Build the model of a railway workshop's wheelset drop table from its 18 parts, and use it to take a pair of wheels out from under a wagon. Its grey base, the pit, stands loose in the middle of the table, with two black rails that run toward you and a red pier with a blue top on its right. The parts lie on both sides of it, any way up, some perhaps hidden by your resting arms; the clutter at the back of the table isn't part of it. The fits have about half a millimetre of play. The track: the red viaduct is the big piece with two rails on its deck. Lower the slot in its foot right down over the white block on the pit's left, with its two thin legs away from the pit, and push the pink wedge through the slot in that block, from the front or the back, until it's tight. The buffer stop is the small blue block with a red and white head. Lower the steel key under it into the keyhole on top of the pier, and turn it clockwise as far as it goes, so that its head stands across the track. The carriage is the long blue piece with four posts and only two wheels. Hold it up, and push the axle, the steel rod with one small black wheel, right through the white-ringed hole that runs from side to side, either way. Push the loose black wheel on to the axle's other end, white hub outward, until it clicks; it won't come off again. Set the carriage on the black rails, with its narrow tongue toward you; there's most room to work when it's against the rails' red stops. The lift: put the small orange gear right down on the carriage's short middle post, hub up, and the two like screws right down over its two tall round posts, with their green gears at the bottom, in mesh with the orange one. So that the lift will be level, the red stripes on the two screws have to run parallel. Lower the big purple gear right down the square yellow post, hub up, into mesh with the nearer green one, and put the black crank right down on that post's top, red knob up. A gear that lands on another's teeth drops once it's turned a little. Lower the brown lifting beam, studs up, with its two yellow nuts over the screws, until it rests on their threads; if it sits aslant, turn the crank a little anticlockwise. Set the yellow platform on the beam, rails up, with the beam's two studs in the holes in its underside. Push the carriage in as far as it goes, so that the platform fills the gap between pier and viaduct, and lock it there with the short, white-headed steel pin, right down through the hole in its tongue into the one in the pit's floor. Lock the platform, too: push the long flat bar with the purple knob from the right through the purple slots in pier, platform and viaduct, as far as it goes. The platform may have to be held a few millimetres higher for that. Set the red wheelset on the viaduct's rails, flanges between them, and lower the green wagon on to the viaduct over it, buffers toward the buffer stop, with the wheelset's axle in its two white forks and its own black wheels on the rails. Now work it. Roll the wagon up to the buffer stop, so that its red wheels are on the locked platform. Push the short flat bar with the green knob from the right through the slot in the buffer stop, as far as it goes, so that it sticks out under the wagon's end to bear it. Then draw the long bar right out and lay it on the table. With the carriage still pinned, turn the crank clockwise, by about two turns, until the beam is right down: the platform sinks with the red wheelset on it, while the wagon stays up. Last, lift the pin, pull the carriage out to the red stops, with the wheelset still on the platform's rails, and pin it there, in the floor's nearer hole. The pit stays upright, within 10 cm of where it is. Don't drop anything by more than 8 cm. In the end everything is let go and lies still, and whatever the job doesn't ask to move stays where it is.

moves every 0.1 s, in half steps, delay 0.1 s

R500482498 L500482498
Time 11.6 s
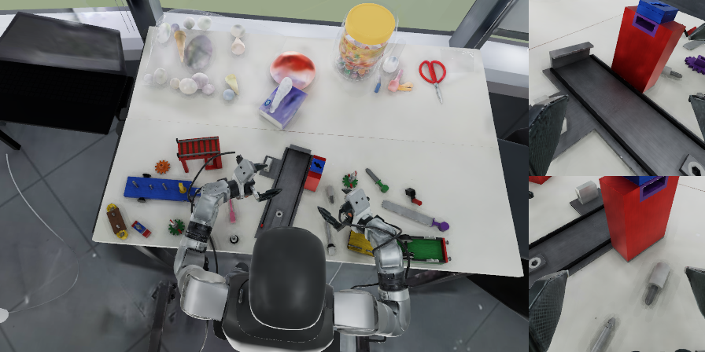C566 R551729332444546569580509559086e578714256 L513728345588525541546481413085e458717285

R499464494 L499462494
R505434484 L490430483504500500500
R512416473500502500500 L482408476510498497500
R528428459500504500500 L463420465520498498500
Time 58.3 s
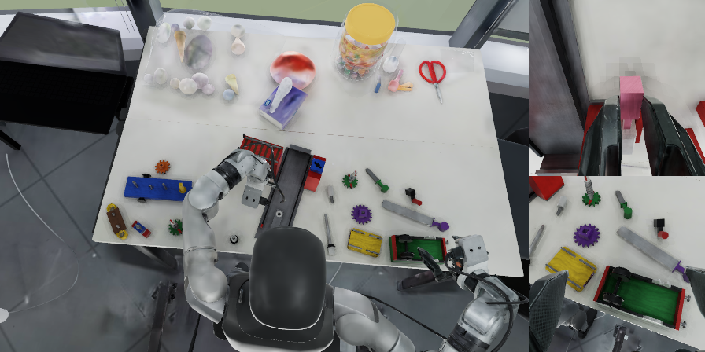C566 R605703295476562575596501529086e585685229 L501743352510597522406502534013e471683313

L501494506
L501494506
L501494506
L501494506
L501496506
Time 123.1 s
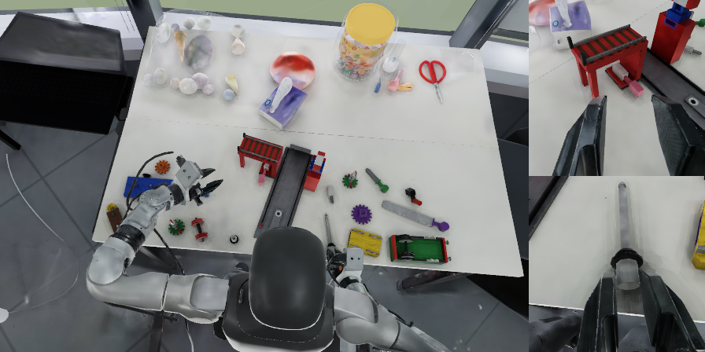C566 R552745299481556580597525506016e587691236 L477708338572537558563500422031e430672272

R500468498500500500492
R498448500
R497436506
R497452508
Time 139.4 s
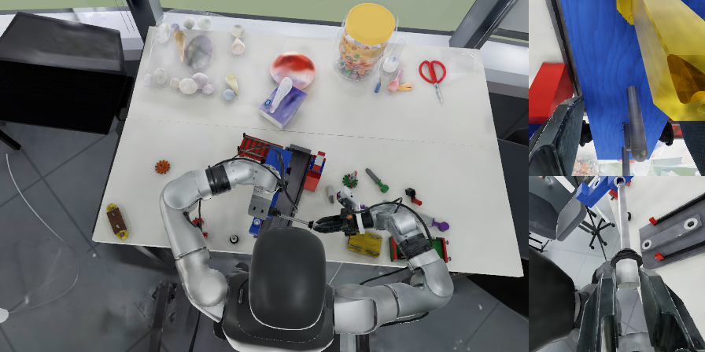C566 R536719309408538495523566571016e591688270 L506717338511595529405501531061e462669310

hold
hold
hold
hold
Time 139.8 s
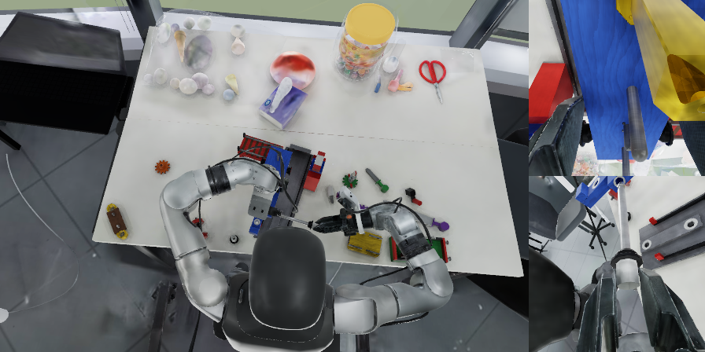C566 R536719309408538495523567571016e591688270 L506717338511595529405501531061e462669310

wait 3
R498498500
R494498501
R496498500
hold
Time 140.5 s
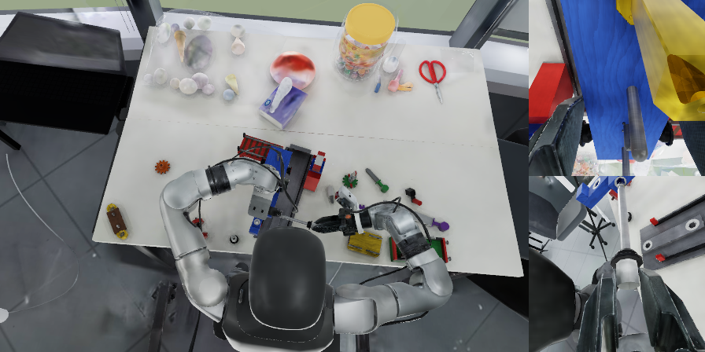C566 R535719309408538494523567571016e591689270 L506717338511595529405501531061e462669310

hold
hold
R496498500
R494498503
R492498503
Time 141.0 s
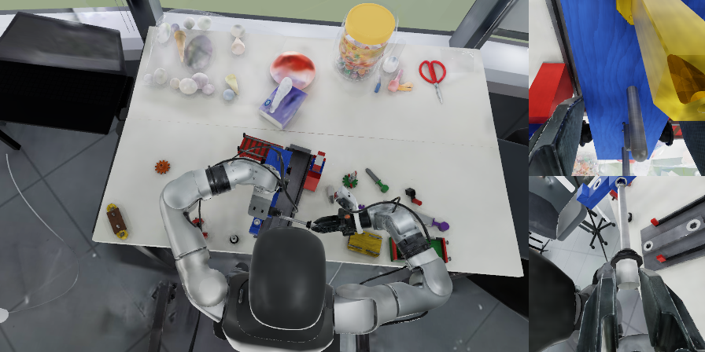C566 R535719309408538494523567571016e590689271 L506717338511595529405501531061e462669310

R492498503
R490498503
R490498503
R486498503
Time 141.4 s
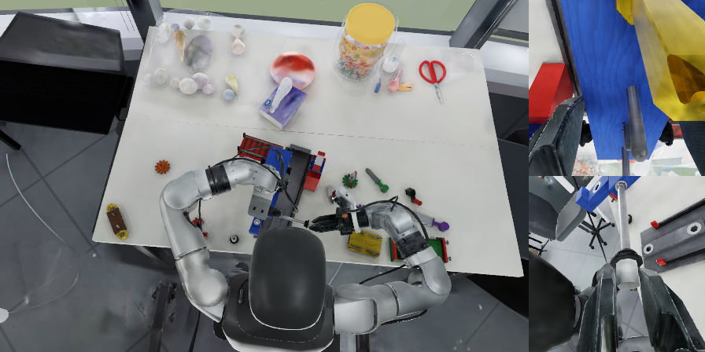C566 R533718309408538494523567571016e590689272 L506717338511595529405501531061e462669310

R484498503
R482498506
R484498503
R486498503
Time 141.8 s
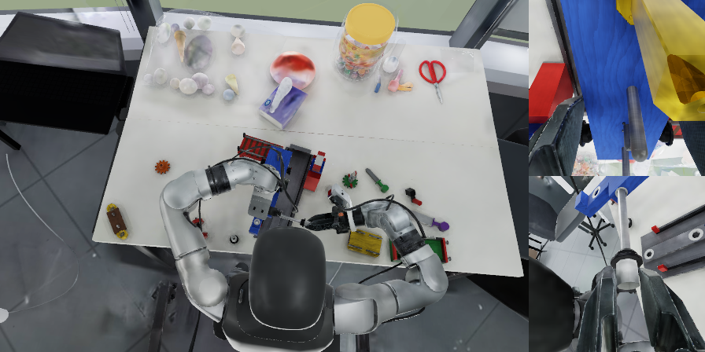C566 R531718310408538494523567571016e589690273 L506716338511595529405501532061e462668310

R486498503
R484498503
R486498503
R484498503
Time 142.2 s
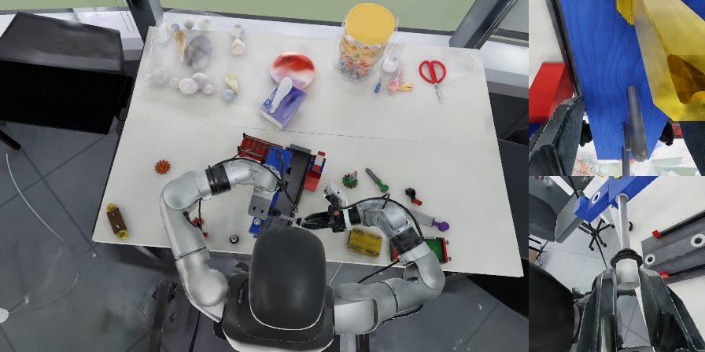C566 R529718311408538495523567571016e589691274 L506716338511595529405501531061e462668310

R484498503
R484498503
R486498503
R484498503
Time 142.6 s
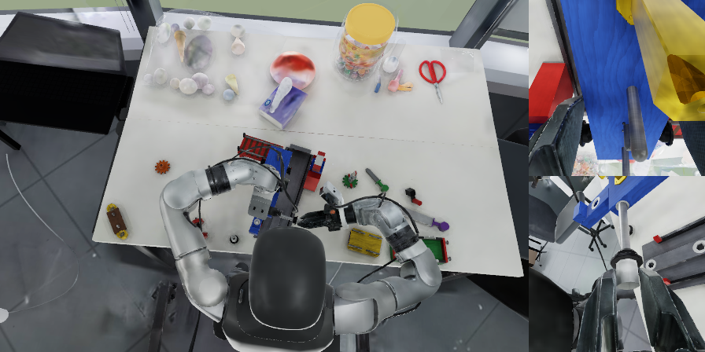C566 R526718311408538495523567571016e588692276 L506716338511595529405501531061e462668310

R486498503
R484498503
R484498503
R486498503
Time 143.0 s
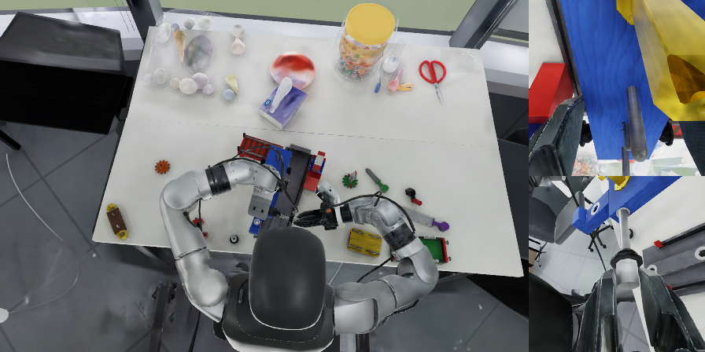C566 R524718312408539495524566571016e587693277 L506716338511595529405501532061e462668310

R486498503
R484498503
R482496506
R480496506 L504500500
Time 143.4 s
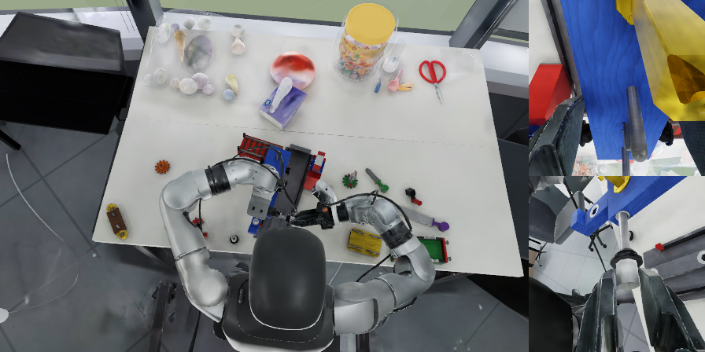C566 R522719313408539494524567570016e586694279 L505717339509595529405500531061e461668310

R478494506 L508500497
R500500500500500500490 L512500497
R500500500 L514498497
L514498497
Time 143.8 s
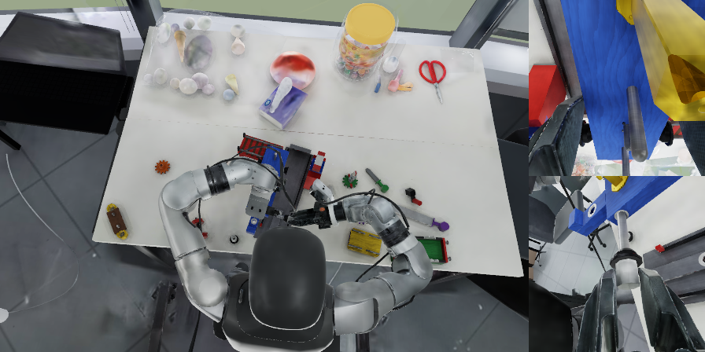C566 R521719313409540494525567570016e585694280 L505717339509595529405500531061e461668310

R496500500
hold
hold
R506500497
R516500495
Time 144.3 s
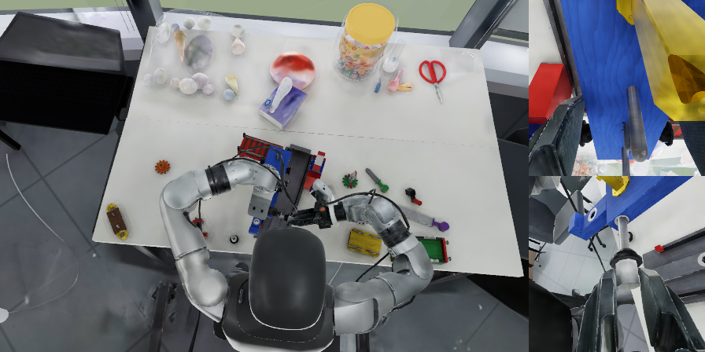C566 R521719313408540494525567570016e585694279 L506717338510595529405501531061e462669310

R521500492
R525502492
R527502491 L492502503
R531504491 L488502505
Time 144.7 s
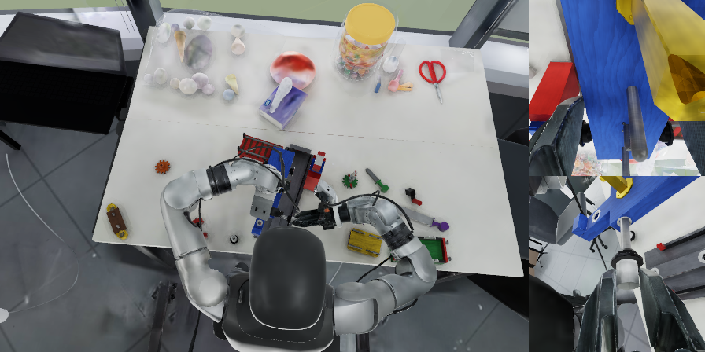C566 R523718312407538494523567571016e587693278 L508716338514595528405505532061e462669311

R533506489 L484502505503500506490
R535510489497502494490 L480502506503498508490
R537510489495502492490 L475504508503498512490
R535510489495502494490 L477504510503496510490
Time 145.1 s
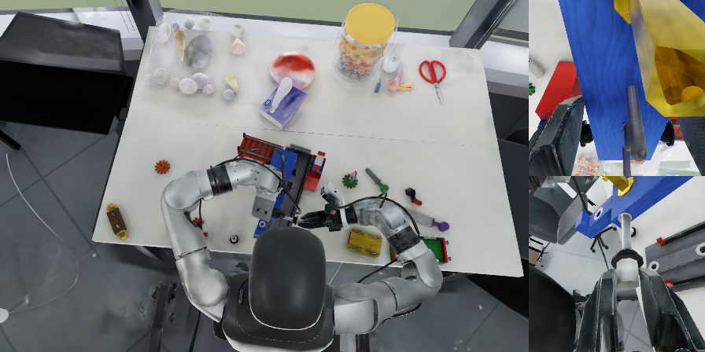C566 R527718311407537494522567571016e588692275 L509716337515595528406505533061e462669311

R529506491 L489504507
R528504493 L494502505
R520504496 L496500504
R518504496
